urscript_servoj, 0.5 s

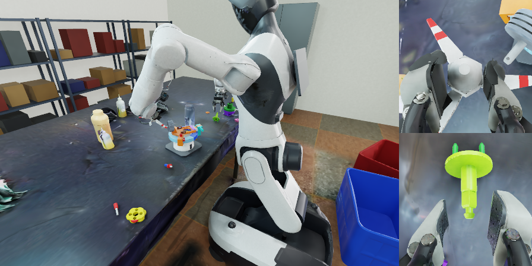R joints 20 -43 -67 -66 -76 -42 -44, 391 -365 76, -14 45 -88, 96 29 0, 40. L joints -46 -41 83 -98 38 -4 37, 467 242 247, 44 -73 -53, -85 -15 -50, 34. Camera -279 985 684, 46 -75 -47, -85 -53 0
servoj([0.3569, -0.7450, -1.1654, -1.1604, -1.3235, -0.7254, -0.7697]) # right
rq_move(171) # right
servoj([-0.7953, -0.7187, 1.4469, -1.7052, 0.6709, -0.0719, 0.6491]) # left
rq_move(184) # left

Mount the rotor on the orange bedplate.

servoj([0.3600, -0.7481, -1.1743, -1.1600, -1.3180, -0.7219, -0.7714]) # right
rq_move(170) # right
servoj([-0.7082, -0.7131, 1.3835, -1.6109, 0.4005, -0.3595, 0.6085]) # left
rq_move(255) # left
